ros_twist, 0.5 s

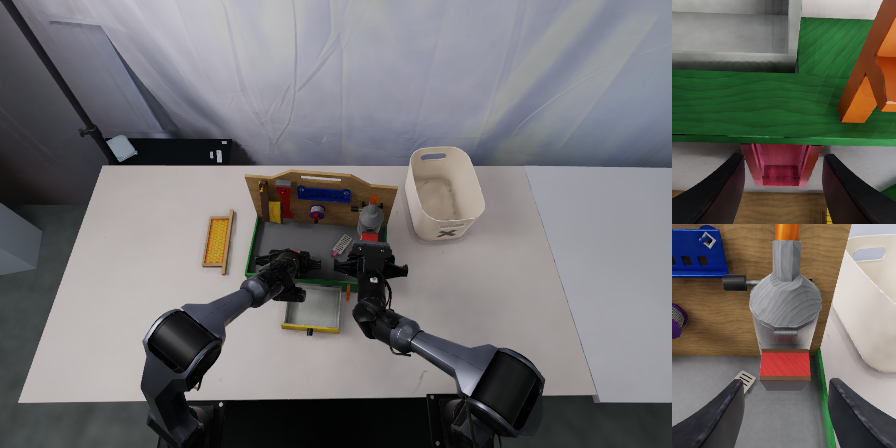R 361 -106 187, 87 -9 -49, -10 -100 0, 54. L 394 91 67, 57 -5 -82, 8 100 0, 50. Camera -7 -1 988, 48 -3 -88, -2 -100 2

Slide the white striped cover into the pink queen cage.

right_twist: {linear: {x: 0.000, y: 0.001, z: 0.000}, angular: {x: 0.00, y: -0.01, z: 0.00}}
right_gripper: {position: 0.054}
left_twist: {linear: {x: 0.000, y: 0.000, z: 0.000}, angular: {x: 0.01, y: 0.00, z: 0.00}}
left_gripper: {position: 0.008}
